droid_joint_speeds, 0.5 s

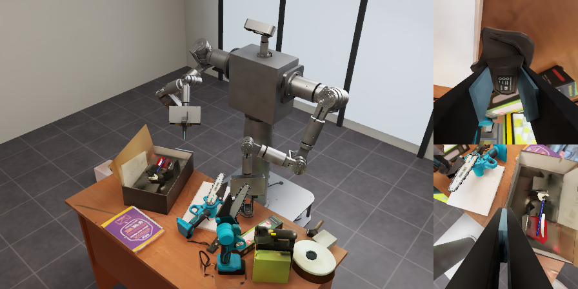R joints 146 -76 26 125 41 -100 -132, 374 -172 244, 43 36 -83, 64 -77 0, 0. L joints -111 -96 147 -93 2 114 81, 407 253 69, 19 21 -96, -70 72 2, 29. Camera 1501 1045 1330, -62 -55 -56, -67 75 0

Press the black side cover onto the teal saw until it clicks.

[0.00, 0.00, 0.00, 0.00, 0.00, 0.00, 0.00, 1.00, -0.57, -0.34, -0.10, 0.45, -0.39, 0.09, 0.36, 0.74]
